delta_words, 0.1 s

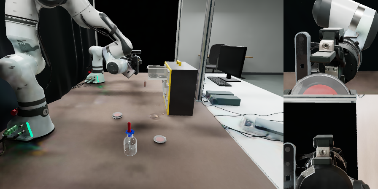R -75 160 1214, 26 5 97, 1 100 -6, 78. L -75 161 1229, -7 -5 -100, -100 1 7, 62. Camera 462, 0 32 95, 100 -1 0

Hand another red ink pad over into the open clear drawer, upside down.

R right 2 down 1 away 4 tipaway 0 close 41 L near 3 tipaway 0 close 40
